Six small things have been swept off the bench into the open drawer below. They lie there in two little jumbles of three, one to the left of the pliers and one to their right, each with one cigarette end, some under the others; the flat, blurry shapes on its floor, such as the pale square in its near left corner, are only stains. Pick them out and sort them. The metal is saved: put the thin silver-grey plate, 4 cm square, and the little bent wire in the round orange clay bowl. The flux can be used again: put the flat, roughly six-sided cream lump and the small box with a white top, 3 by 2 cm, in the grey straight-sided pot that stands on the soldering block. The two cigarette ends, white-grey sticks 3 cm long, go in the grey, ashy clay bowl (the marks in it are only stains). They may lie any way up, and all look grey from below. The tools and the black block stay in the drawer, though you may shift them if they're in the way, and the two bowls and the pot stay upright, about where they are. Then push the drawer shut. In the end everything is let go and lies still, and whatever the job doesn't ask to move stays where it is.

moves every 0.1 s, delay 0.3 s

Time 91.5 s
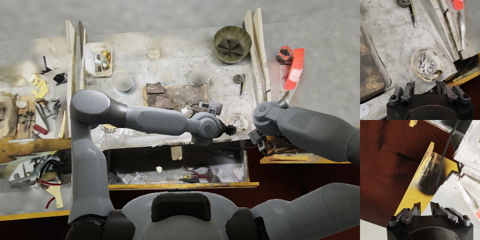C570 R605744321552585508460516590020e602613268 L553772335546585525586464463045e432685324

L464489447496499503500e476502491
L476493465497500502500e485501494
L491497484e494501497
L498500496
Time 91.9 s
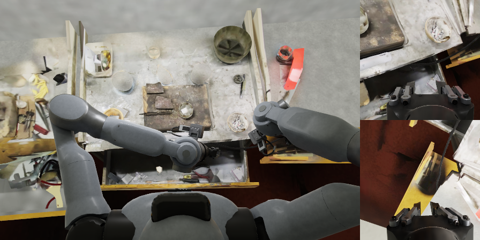C570 R605744321552585508460516590020e602613268 L533767311541589522589467470045e419685321

hold
hold
hold
L498507498499498501500e501502500
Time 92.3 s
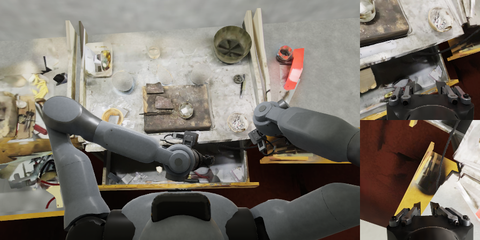C570 R605744321552585508460516590020e602613268 L529765305540589520589467470045e416686319

L492523497497496502500e503504501
L483546495494493505500e504505501
L472566494493490507500e507508502
L460580492493488510500e509510503
L446587493495487512500e510511503
L435587495497487513500e511511503
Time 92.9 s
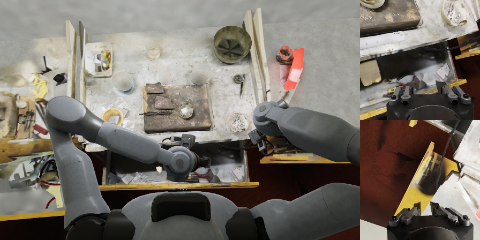C570 R605744321552585508460516590020e602613268 L525777305535592519593469479045e417687320

L426581497500489514500e510511502
L424569499503492513500e510510502
L430555501504495511500e508509501
L443539502504497509500e507507501
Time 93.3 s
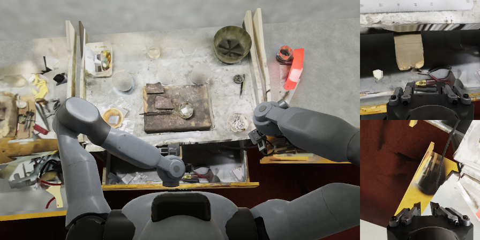C570 R605744321552585508460516590020e602613268 L503811304517597519599483499045e421691321

L464522502503499506500e505505501
L486509500e502502500
L498502500
hold
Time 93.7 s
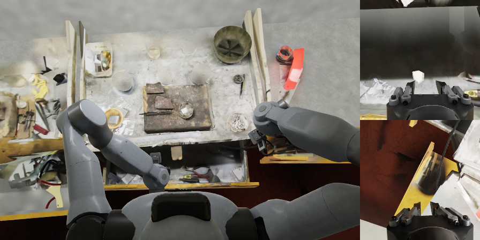C570 R605744321552585508460516590020e602613268 L478830305502597525600497506045e424694321

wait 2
L501506502
L500512504500502501500
L499514506
L500514507500502501500e493513495
